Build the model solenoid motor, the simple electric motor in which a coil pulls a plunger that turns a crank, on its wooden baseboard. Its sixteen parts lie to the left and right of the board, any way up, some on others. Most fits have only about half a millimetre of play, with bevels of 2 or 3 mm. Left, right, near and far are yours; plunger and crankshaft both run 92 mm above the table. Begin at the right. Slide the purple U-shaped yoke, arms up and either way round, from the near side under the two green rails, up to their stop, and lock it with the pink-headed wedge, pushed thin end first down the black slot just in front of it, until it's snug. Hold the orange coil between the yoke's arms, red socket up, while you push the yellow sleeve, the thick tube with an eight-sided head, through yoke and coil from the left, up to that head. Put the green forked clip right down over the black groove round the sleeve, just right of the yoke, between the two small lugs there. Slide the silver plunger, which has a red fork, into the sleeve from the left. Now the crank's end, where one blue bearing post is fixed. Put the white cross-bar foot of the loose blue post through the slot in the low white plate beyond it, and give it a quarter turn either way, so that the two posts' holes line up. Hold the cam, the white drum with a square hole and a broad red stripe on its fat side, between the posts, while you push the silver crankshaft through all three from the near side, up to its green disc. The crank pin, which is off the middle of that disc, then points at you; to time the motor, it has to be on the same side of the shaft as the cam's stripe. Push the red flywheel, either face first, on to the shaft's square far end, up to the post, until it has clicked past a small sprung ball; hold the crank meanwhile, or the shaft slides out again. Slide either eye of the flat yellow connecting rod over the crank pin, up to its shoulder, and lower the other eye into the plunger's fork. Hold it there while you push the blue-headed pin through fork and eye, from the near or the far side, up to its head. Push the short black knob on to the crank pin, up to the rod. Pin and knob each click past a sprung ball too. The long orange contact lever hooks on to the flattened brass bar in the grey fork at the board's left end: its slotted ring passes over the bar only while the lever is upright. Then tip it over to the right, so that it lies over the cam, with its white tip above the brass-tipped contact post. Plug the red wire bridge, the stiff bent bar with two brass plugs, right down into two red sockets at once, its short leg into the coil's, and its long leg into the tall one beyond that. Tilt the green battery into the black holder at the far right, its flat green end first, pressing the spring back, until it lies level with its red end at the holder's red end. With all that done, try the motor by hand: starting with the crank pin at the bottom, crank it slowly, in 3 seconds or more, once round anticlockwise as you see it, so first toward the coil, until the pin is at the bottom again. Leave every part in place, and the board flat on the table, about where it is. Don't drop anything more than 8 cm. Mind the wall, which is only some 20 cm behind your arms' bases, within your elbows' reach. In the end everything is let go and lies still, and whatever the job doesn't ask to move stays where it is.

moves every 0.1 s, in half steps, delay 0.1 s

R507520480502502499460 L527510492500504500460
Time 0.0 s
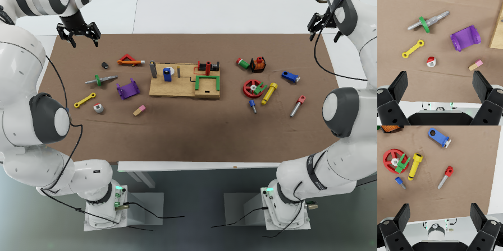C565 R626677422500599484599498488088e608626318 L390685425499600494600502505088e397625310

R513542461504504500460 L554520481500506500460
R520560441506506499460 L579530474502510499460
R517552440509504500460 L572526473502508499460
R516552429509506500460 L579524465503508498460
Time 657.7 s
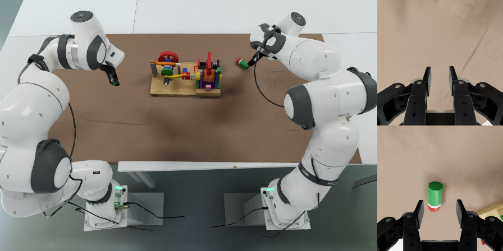C565 R576743454475594522435501424052e589633332 L415714402499600500533501406028e403624284

R495520528499514503500
R492520527501512502500
R491520528501510502500
R491518528501508502500
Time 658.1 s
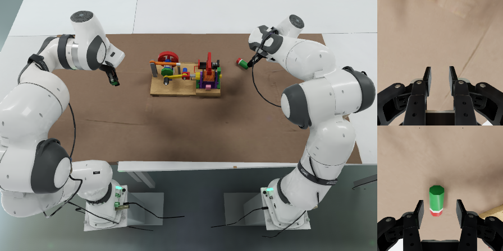C565 R576746455476594522432500426052e587634333 L415714402499600500533501406028e403624284

R492514527501508502500
R495508528501506502500
R495504528501506502500
R495502528501506502500
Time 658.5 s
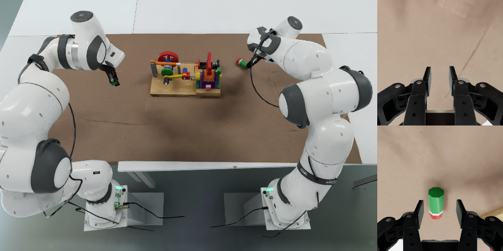C565 R576748455476595522432500427052e586635334 L415714402499600500533501406028e403624284

R493502529501506502500
R494502526
R496504518
R498504508
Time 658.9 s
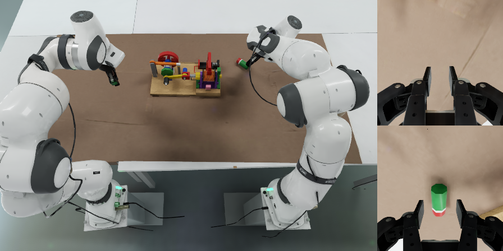C565 R575748458476594524430500428052e585636335 L415714402499600500533501406028e403624284

hold
R498498497
R500494496
R500494496
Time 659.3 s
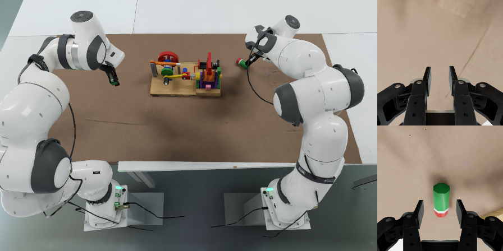C565 R575749459477594524430500429052e584637337 L415714402499600500533501406028e403624284

R502494495
R500496496
R499496494
R499496494
R499496494
R499496494
R499496494
R499496494
R500496496
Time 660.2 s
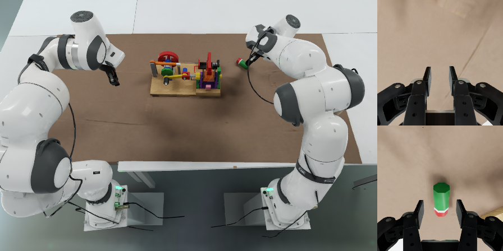C565 R575748459476594523430500429052e584637336 L415714402499600500533501406028e403624284

R500498496
R502500495
R502502495
R500502496
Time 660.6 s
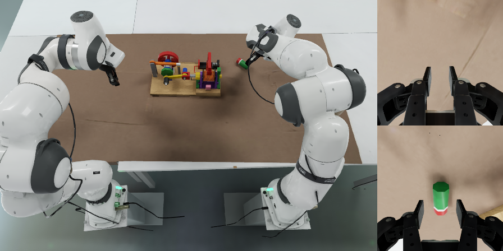C565 R575748459476594523430499429052e584637336 L415714402499600500533501406028e403624284

hold
hold
hold
hold
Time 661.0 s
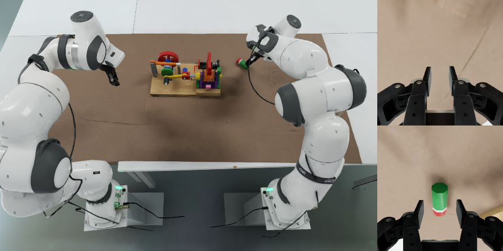C565 R575748458475594523430499429052e584636336 L415714402499600500533501406028e403624284

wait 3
R498516505
R496530509
R493538513
R493538516
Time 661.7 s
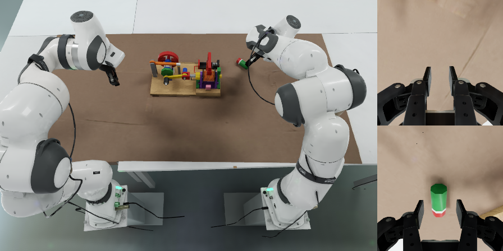C565 R575749458475594522430499429052e584637336 L415714402499600500533501406028e403624284

R491540521
R495540524
R496540525
R497538527
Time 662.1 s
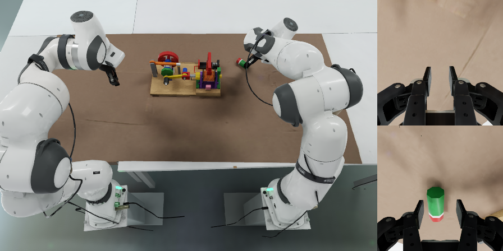C565 R573752457476595522429499429052e583638337 L415714402499600500533501406028e403624284

R498536529
R496536530
R497532531
R499526531
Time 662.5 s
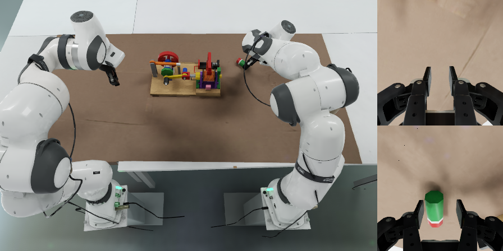C565 R573755457476595522429499430052e582639338 L415714402499600500533501406028e403624284

R499522531
R500518530
R499516528
R499516528
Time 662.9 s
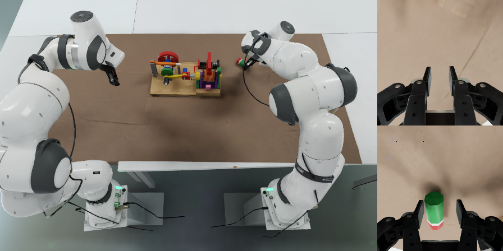C565 R572756458476595522429499430052e581639339 L415714402499600500533501406028e403624284

R502516524
R501514518
R500508512
R497502504
